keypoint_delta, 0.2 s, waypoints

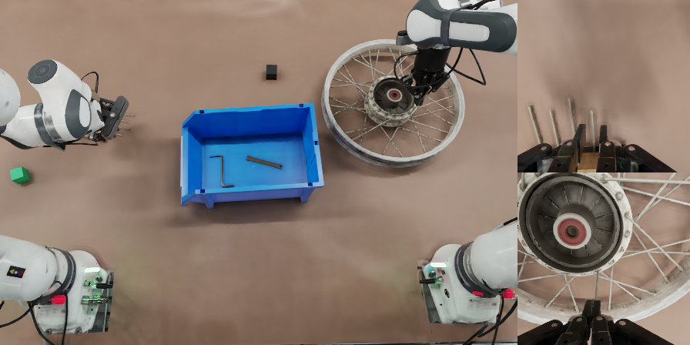R 438 909 533, 7 92 -39, 98 0 19, 2. L -466 1038 505, 2 100 6, -34 6 -94, 16. Camera 1065, -1 94 33, 100 1 0

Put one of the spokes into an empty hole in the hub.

R498506505507500502498500501 L500500500501500504498500496
